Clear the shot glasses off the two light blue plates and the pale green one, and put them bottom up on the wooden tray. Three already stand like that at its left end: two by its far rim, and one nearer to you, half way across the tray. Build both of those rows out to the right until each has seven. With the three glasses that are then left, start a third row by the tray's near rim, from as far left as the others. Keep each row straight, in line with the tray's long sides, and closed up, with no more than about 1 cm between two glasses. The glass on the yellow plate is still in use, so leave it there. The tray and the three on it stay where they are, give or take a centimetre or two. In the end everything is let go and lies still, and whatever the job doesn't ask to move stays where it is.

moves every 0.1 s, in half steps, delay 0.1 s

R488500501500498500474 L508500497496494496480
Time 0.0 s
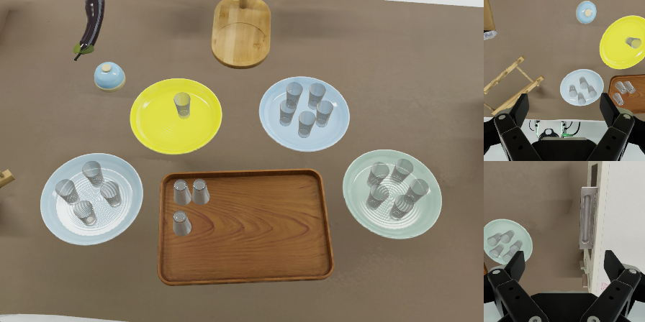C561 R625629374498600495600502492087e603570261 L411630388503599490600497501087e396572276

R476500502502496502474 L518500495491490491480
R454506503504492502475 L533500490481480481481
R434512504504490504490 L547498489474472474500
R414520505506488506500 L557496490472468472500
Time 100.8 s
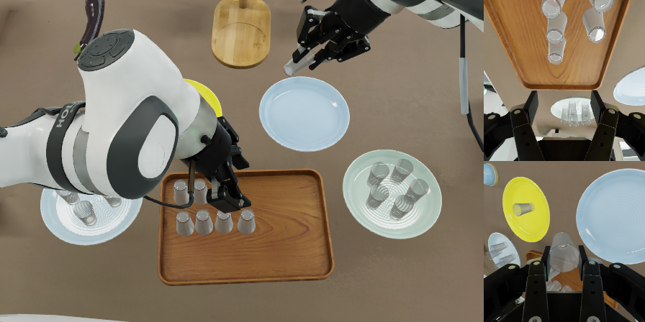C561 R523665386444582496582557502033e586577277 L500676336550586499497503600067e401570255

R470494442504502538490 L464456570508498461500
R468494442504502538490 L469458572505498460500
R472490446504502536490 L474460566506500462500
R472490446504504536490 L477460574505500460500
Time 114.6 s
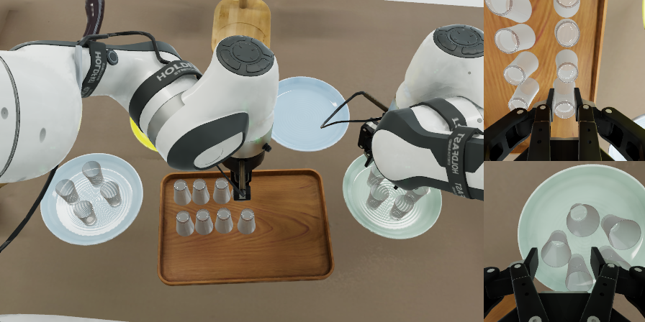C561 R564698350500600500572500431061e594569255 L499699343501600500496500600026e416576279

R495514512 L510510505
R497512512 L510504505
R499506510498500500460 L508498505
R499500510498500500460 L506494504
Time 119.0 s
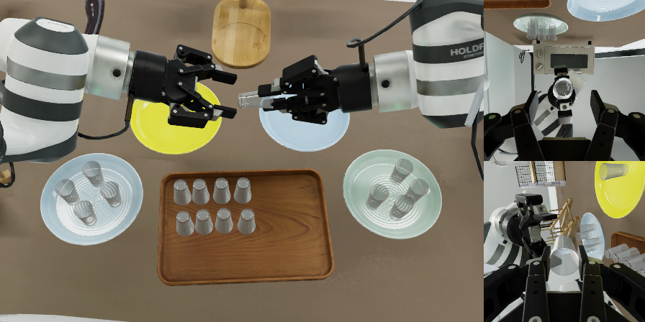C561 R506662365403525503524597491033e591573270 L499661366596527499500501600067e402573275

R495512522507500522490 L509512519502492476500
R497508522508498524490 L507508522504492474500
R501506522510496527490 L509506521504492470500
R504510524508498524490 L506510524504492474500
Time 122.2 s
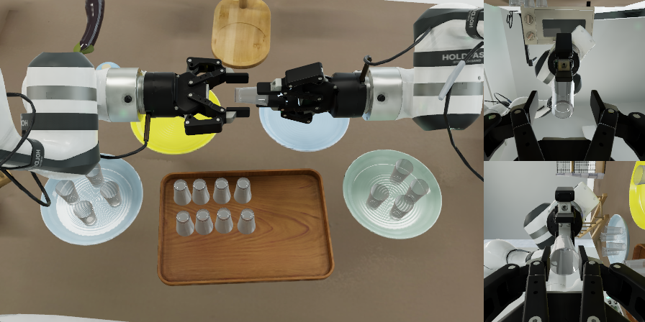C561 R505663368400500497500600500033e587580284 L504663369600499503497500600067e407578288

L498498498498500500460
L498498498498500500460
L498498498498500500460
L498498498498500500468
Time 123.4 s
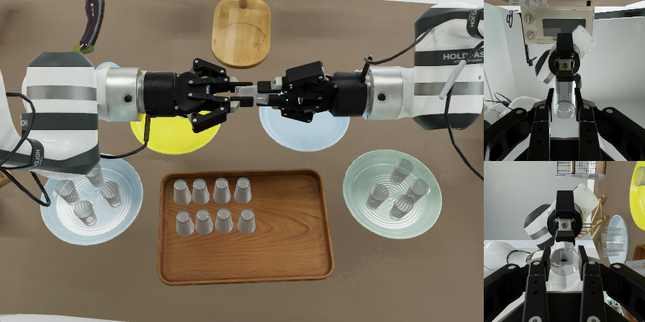C561 R505663368400500498500600500033e587580284 L504662368600499503497500600027e407577288

R504502496500500500529
R508502495503498492529 L488502499499500510490
R514504497505496484521 L478502497499500518490
R528506494510490469509 L471500488500502532490
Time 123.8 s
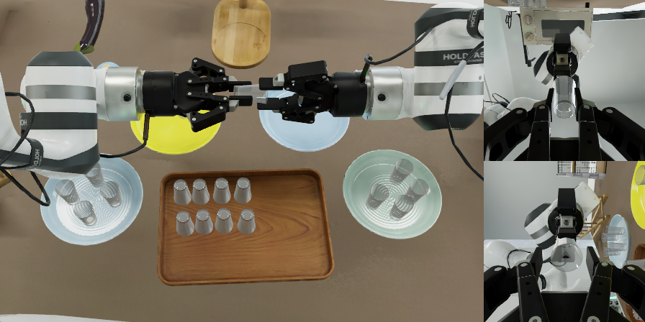C561 R505662367400501497501600501062e588580283 L502663370600503504496501600027e406577286

R540508491513488457500 L465498478501504542490
R552508491517486451500 L472498468501504550490
R559510488519486447500 L485500459499504552490
R567518482521486447500 L509506447499504554490
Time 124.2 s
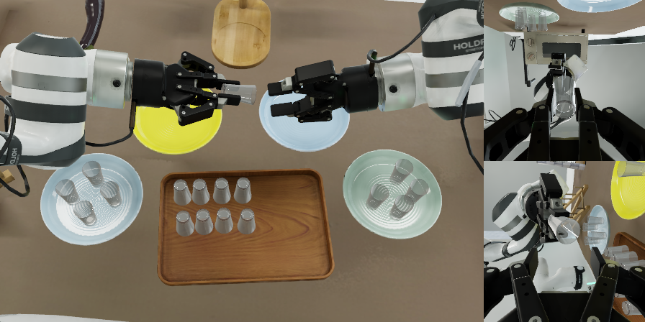C561 R511664364403522490521597508062e590576277 L497664369596526504495501600027e403573278

R573528477519486447500 L524514440499504554490
R578540469519486447500 L532522438501504554490
R582550465519486447500 L534528438501504554490
R584554463519486449500 L532534440499506554490
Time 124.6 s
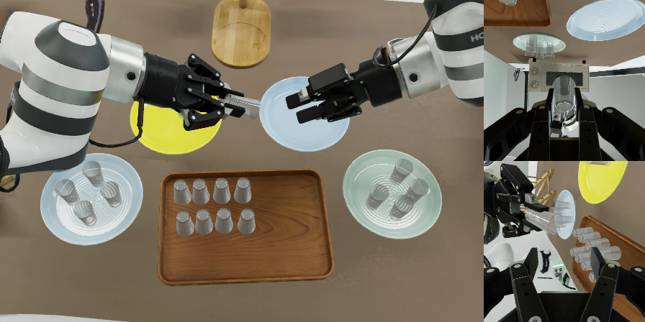C561 R521667360413547485544587520062e593573269 L501665362585552505494501600027e402571268

R584554461519486449500 L532536442499506552490
R584552461519486449500 L533540446499506552490
R584550463521486449500 L533542448499504552490
R584546463521486449500 L535544450497504552490
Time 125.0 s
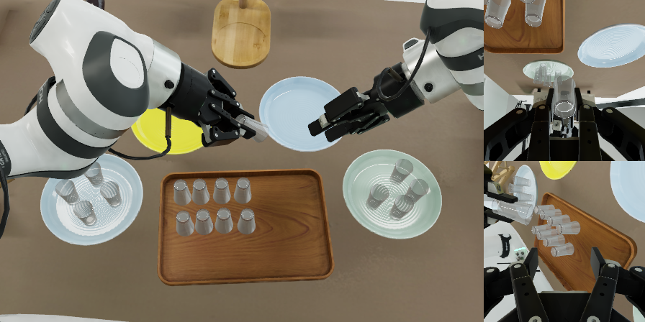C561 R533675354429569484562572532062e596571262 L504671354566575504494500600027e403571264

R582546463521486449500 L537544452497506552490
R582544461521486449500 L539546459497506552490
R580544461521486449500 L542550467497506552490
R578540465521486451500 L541554477493506551490
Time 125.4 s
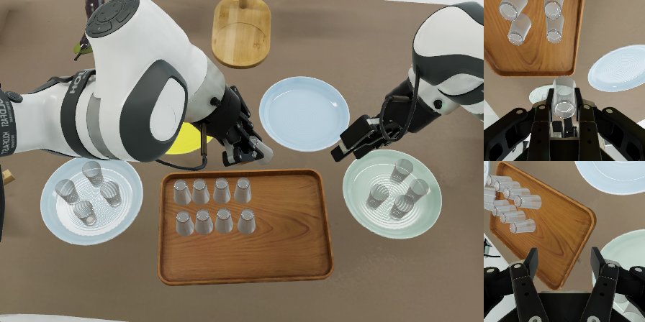C561 R545683347451586485575551543062e599569254 L507674347543590506493497600027e405571264

R570536469519488457500 L537556488491506545490
R561528476518490463500 L534554496490506539490
R555524484516490467500 L528552502490506537490
R550522491514492469500 L524550502492506535490
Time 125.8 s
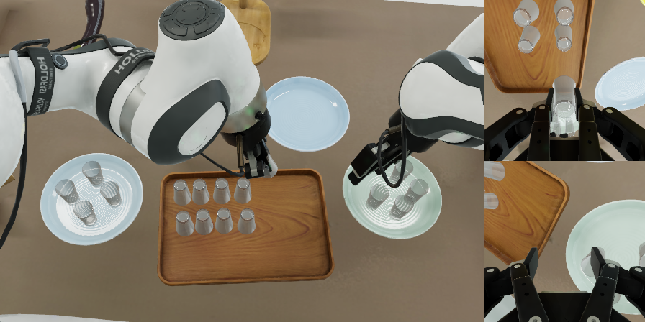C561 R553688342469594489580532551062e601569249 L510679344524597505493497600027e409572269

R542518495514494473500 L520544505492506531490
R536516500513494477500 L518540505492506527490
R532512502511496479500 L516536505494506524490
R530510504511496481500 L512536505493506522490
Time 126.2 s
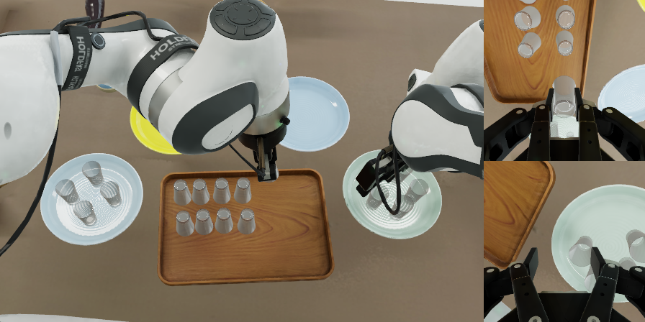C561 R557691340480598492581521555062e601568246 L511682344513599503493498600027e413574274

R530508504511496481500 L510534503493506522490
R528508504511496481500 L508534503493506522490
R526506504511496483500 L508534503495504520490
R522502507509498487500 L508530505495504516490
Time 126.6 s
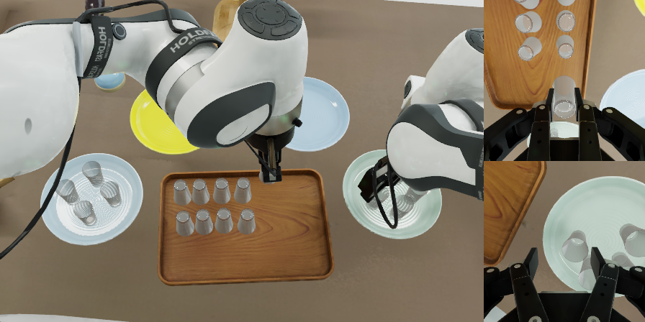C561 R559693339487599494581514558062e601568245 L511683344506600502493498600027e416576277

R519498509507498492500 L508528505495506512490
R517496511506500494500 L504526506497506510490
R517494513506500494500 L502526506497506510490
R517494513506500494500 L502524504497506510490
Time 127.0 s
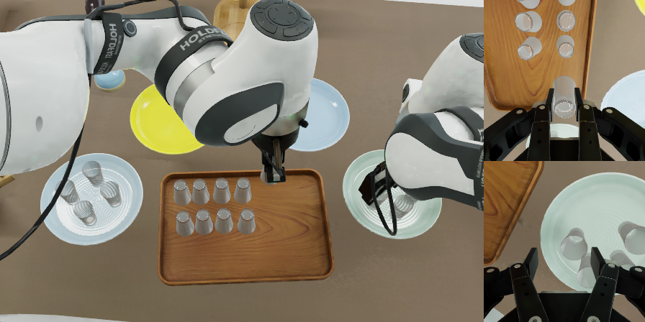C561 R560693338488599494581513558062e600568245 L512684344504600502494498600027e417577279

R515494511506500494500 L504522504497504508490
R511496509506500496500 L506518506496502504490
R506496506 L504510504
R504500504
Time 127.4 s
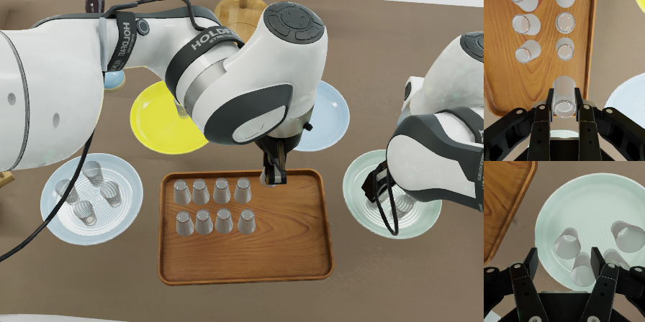C561 R561693340491600497581509558062e600568244 L512687345500600500495500600027e419578281

L498496500
L496492498
L496492496
L494494496
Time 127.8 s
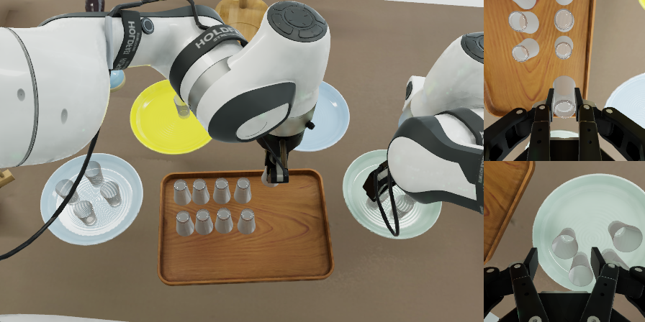C561 R562693340491600497581509558062e600568244 L513687345500600499495501600027e420579282

L494496496
L494496496
L494496496
L494496496
L494496496
L494498496
L494500496
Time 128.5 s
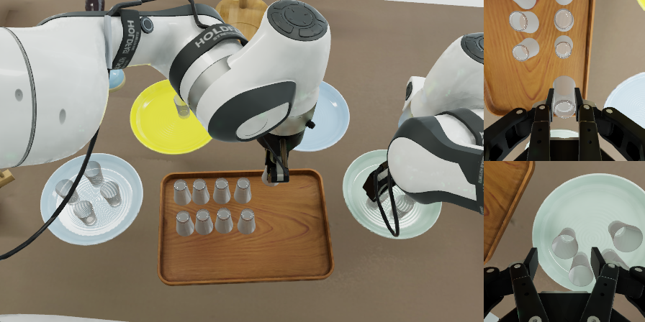C561 R562693340491600497581509558062e600568244 L513686345500600500495500600027e420578282

L494502496
L496502498
hold
hold
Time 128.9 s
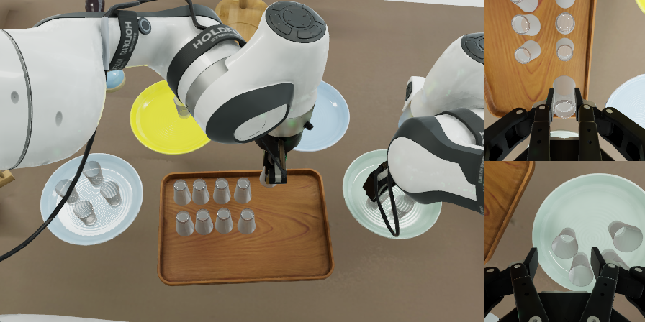C561 R562693340491600497581509558062e600568244 L512687345500600500495500600027e419578281

hold
hold
R500504500502498494500 L504516502
R500506500503494486500 L504532502
R498510500505494484500 L504550502
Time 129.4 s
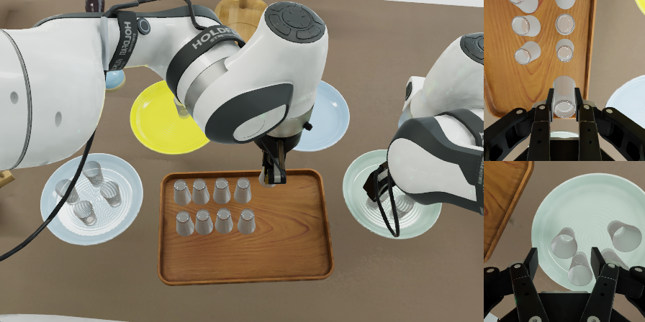C561 R562693340494600498580506559062e600568244 L512687345500600500495500600027e419578281

R494514500505494486500 L506564502
R496518500503498490500 L508568503
R500522502 L510570505
R502530504 L512560507
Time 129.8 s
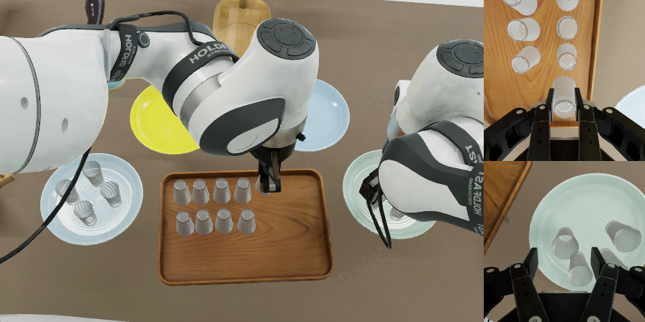C561 R561694339500600501579500561062e599568244 L510694344500600500495500600027e420579282

R502538506 L513552509
R502540506 L511540509
R500540506 L508532507
R500532506 L508524507
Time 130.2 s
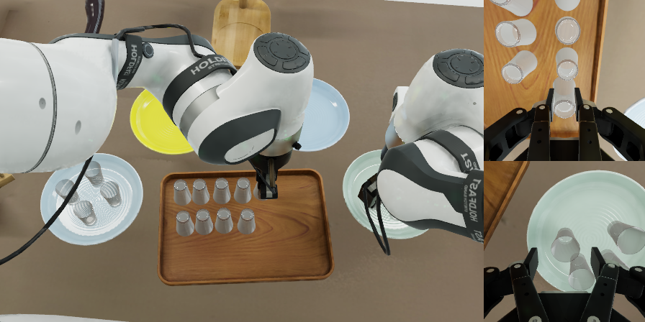C561 R562697339500600501579499561062e599568245 L510699344500600499495501600027e421580284

R501522508 L508520505
R501516508 L508516507e516508503
R501512508 L508514507e516506501
R501510508 L510514505
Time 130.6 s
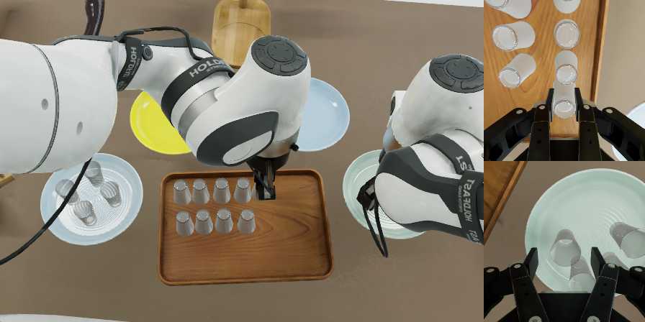C561 R562699339500600501579500561062e598568247 L509700345500600500495500600027e421580284

R501510508 L514510499
R499510508 L514510499
R498508506 L514510499
R496504506498500500460 L512510499
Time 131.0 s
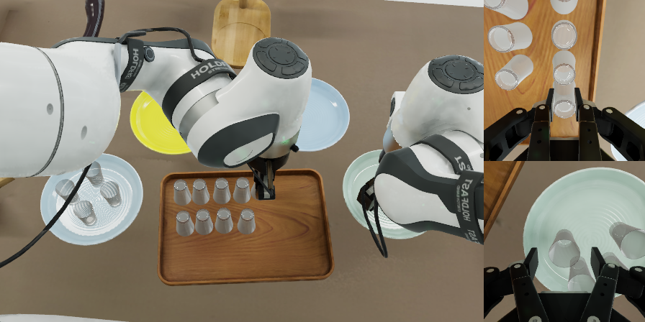C561 R562700339500600501579499561062e598568247 L509700345500600501495499600027e422580283

R496500506498500500460 L510510499
R496496506500500500460 L510508499
R498496502500500500460 L508506501
R500498498498500500467 L506502502
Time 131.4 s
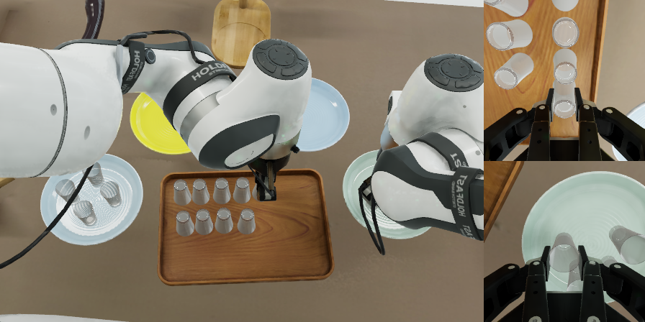C561 R561700340500600501579499561033e597569249 L509702344500600500495500600027e422580284

R502498496498500500467 L506500504
R502498496498500500467 L504496504
R502498496 L504496502
R502498496
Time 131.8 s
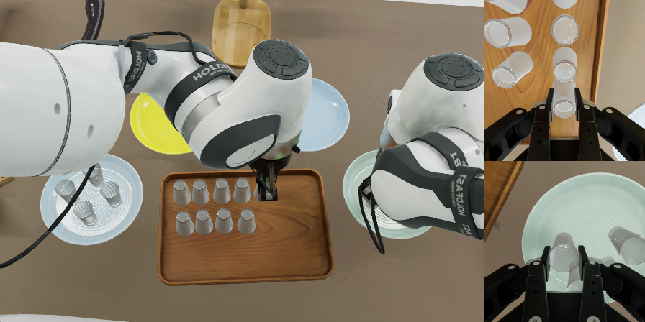C561 R562700340500600500579499561033e597569249 L510702345501600500495500600027e423581284

hold
hold
R500482500 L498500498500500502524
R500468500 L498500498500500502524
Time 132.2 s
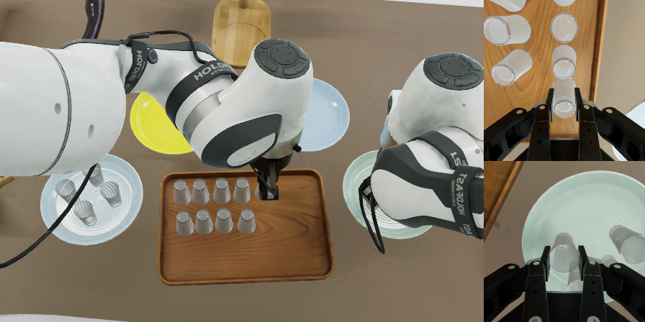C561 R562700340501600500579500561033e597569249 L511702345501600500495500600027e423581284

R500438500499502508490 L498490498500500502524
R500414496497504516490 L496480500500500502515
R500422494497504516490 L496480500
R490410495496506528490 L496462500501500492500
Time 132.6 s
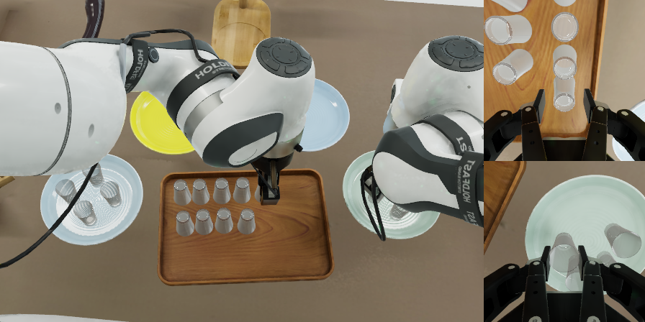C561 R562693342498600498581503559033e598568246 L511701345500600500495500600051e423580284

R478404497490508539490 L496446498501500484500
R458394507487510549490 L488430499502500470500
R445388518487510553490 L478418499505500458500
R424396529487510553490 L458414497509500449516
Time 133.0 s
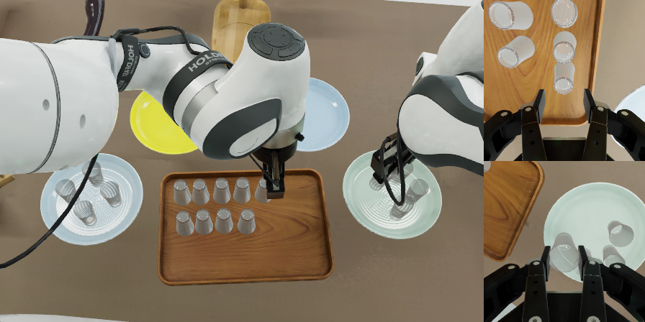C561 R558679343479598492583522552033e601568242 L515694346513599497496503600051e419578281

R408408536487510553490 L439416490509498449516
R400432540485510551490 L426422495511498451516
R401454548485510549490 L420426501511498453500
R425478543488506537490 L428446503510498467500
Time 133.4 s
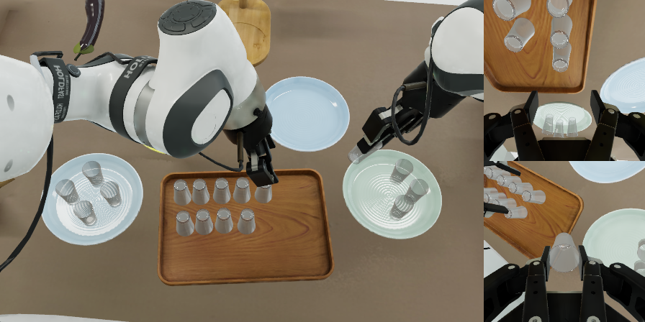C561 R546665347455588489578545543033e602568245 L511682347542591497497504600067e411573273

R427496547488506537490 L429448519510496469500
R421502549489508541490 L434446532508496465500
R432502540490506535490 L444456530508496471500
R431502545490508537490 L438458536508496467500
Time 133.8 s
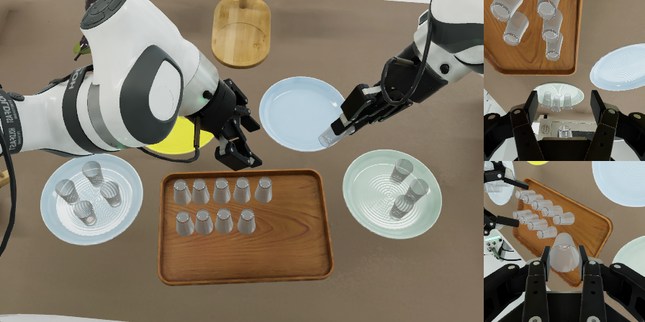C561 R536664353439578486571561536033e599569253 L505674353558581500497502600067e405571267

R423500549489510541490 L438454534506498464500
R437498542492508533490 L445462522504500472500
R435500546492508535490 L442464526504500468500
R425498551490510539490 L442464530502498464500
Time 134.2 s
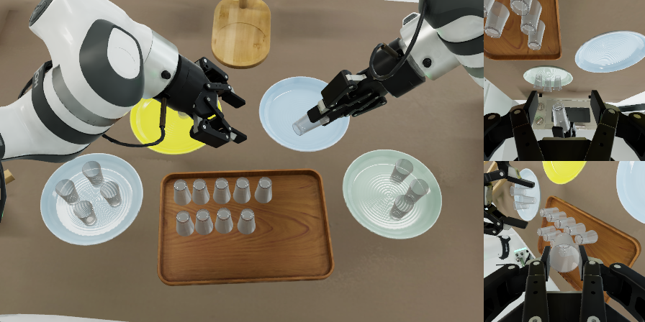C561 R526664358427566484561574528033e596571262 L499669360572570501497501600067e402571267

R439498542494508532490 L451472519502498470500
R435502542494510534490 L457478521502498468500
R429502543492512537490 L471482520502498464500
R442500534494510530490 L479492511502498472500
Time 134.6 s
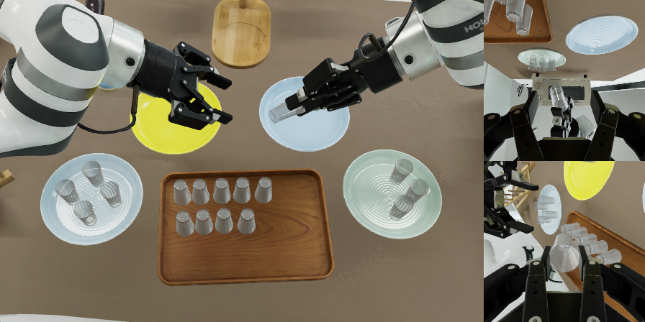C561 R516663363415551485548585520033e592573269 L495663366585553502497500600067e400571269

R446502530492512535490 L493506512500500468500
R446500528492514537490 L507512510500500466500
R457500523496512530490 L508516507500500472500
R467504516496512530490 L512520505500498472500
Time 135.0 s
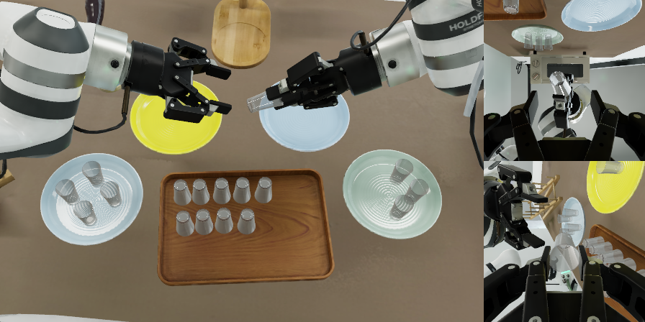C561 R509663366407536487534593512033e590575275 L496661368593537502498499600067e401572273

R473502514496512530490 L518514503498498472500
R477500512494512530490 L520510501498498472500
R488504507497510522490 L510512499499500482500
R496506506497510522490 L506512500499500482500
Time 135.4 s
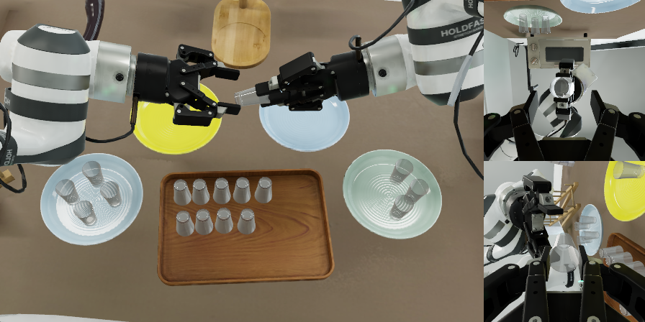C561 R505663367403523489522597507033e588577279 L500662368597522503498499600067e404573278

R500502504498512524490 L506508502499500478500
R502500504496514528490 L508508501498498474500
R504504502496514524490 L506514502499498478500
R506508502496514524490 L506518502497498478500
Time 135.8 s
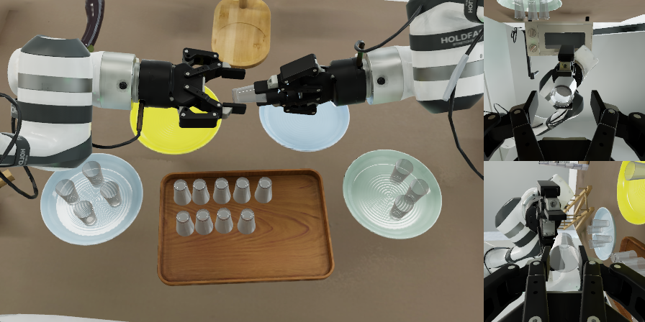C561 R504662367401511492511599502033e587579281 L502660368600509503497499600067e406575282

R504506504496514524490 L508514499497500478500
R504506504499512518490 L504512500497500486500
R504508504501510512490 L500514500498500494500
R502506502502508506490 L496512500
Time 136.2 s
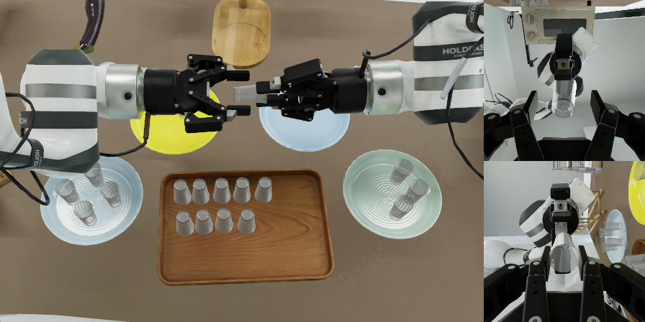C561 R505662367400502494502600499033e587580284 L504661368600500502498499600067e408577286

R502504502502508504490 L494506498
R502502502504508504490 L494506496
R502502502504508504490 L494508496
R504504500502506502490 L494508494
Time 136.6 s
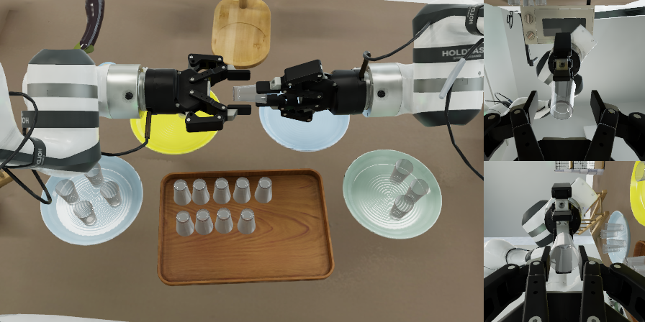C561 R504662368400500496500600499033e587580284 L504661369600500503497498600067e408577287

R504504500 L495508492
L497508492
L497506492
L500504494
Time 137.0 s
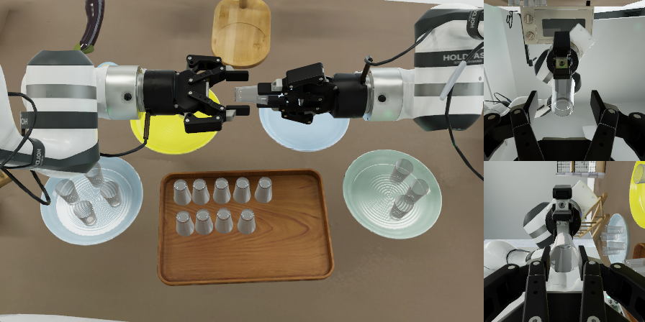C561 R505663367400500497500600500033e587580284 L503662369600500503497499600067e408577287

hold
hold
hold
hold
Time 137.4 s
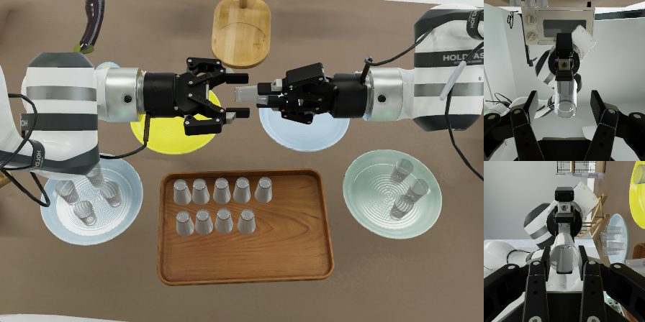C561 R505663368400500497500600500033e587580284 L504663368600500503497500600067e408577287

hold
hold
hold
hold
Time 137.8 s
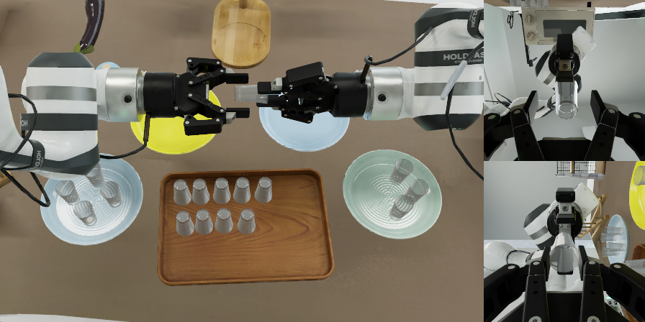C561 R505663368400500498500600500033e587580284 L504663368600500503497500600067e408577287

hold
hold
L498498500500500500460
L498498500500500500460
L498498500500500500460
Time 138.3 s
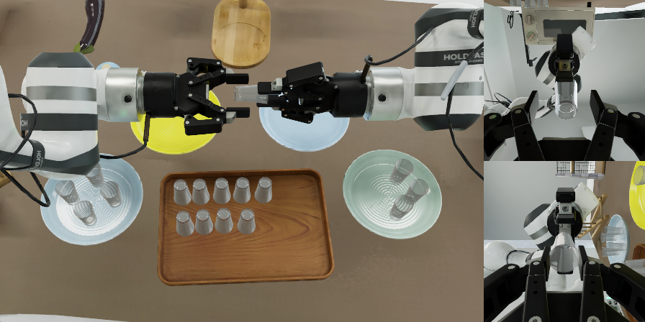C561 R505663368400500498500600500033e587580284 L504663368600500503497500600049e408577287

L498498500500500500460
L500498500500500500467
L500498498500500500472
L500498498500500500472
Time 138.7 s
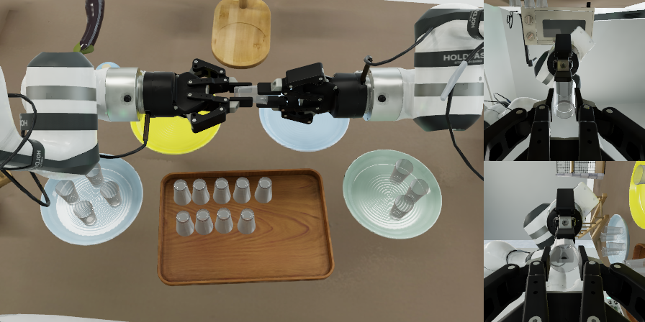C561 R505663367400500498500600500033e587580284 L503663369600500503497500600027e408577287

L500498498500500500472
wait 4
R502500500500500500528
R502500500500500500528
R508502499499500492528 L490500497501500508490
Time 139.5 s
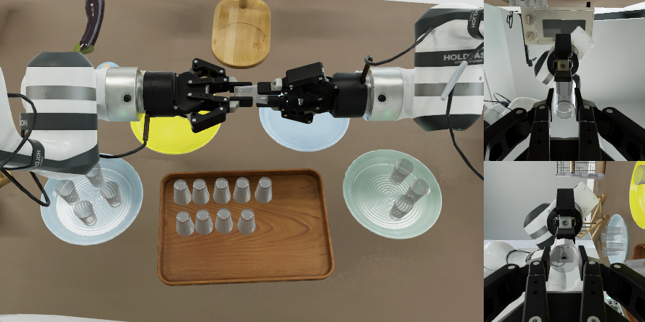C561 R505663367400500498500600500040e588580283 L503663369600500503497500600027e408577287

R514502501497502484521 L480500497499500516490
R528504494494504470509 L469502492500500532490
R541502485493506458500 L463500484499502544490
R556504472493506452500 L472498476499500550490
